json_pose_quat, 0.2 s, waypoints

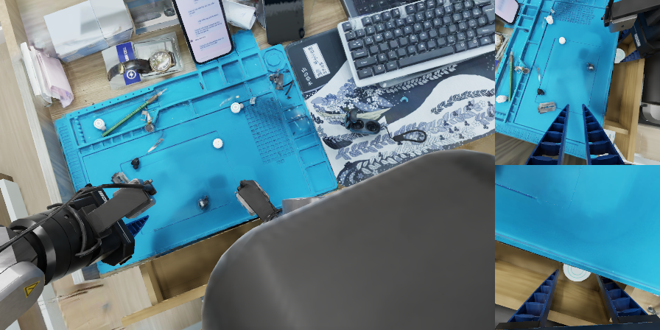R 159 -44 -49, 15 10 -98, 31 -95 -4, 62. L 275 152 83, 13 -51 -85, -98 -20 -3, 21. Camera 140 16 884, 17 -7 -98, -40 -92 0
{"right": {"position": [0.159, -0.044, -0.049], "rotation": [0.036, -0.984, -0.154, -0.083], "gripper": 0.062}, "left": {"position": [0.275, 0.152, 0.083], "rotation": [0.159, 0.741, -0.613, 0.221], "gripper": 0.021}}

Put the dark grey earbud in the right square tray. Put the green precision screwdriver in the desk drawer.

{"right": {"position": [0.156, -0.045, 0.006], "rotation": [0.054, -0.980, -0.172, -0.085]}, "left": {"position": [0.345, 0.136, 0.079], "rotation": [0.124, 0.761, -0.613, 0.176], "gripper": 0.020}}
